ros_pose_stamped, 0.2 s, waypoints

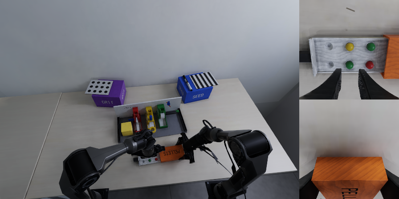R 208 -141 16, -5 50 -86, -100 -10 0, 72. L 184 31 75, 3 -2 -100, 9 -100 3, 24. Camera -77 17 874, 62 -1 -79, -6 -100 -3
right_pose: {position: {x: 0.2076, y: -0.1406, z: 0.0165}, orientation: {x: -0.715, y: 0.648, z: 0.193, w: 0.178}}
right_gripper: {position: 0.0717}
left_pose: {position: {x: 0.1836, y: 0.0308, z: 0.0746}, orientation: {x: 0.999, y: 0.043, z: 0.015, w: 0.013}}
left_gripper: {position: 0.0236}

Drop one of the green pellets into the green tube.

right_pose: {position: {x: 0.2114, y: -0.1415, z: 0.0166}, orientation: {x: -0.702, y: 0.664, z: 0.188, w: 0.179}}
right_gripper: {position: 0.0430}
left_pose: {position: {x: 0.1753, y: 0.0336, z: 0.0716}, orientation: {x: 0.999, y: 0.050, z: 0.005, w: 0.001}}
left_gripper: {position: 0.0242}
